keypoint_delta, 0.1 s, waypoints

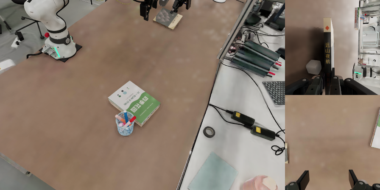R 65 427 771, 8 96 28, -47 29 -83, 78. L 308 790 1453, -52 36 -77, -21 -93 -29, 13. Camera 848, 5 81 58, 100 -7 0

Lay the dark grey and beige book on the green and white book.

R513574514512444546535491577 L499490500504510502499487495
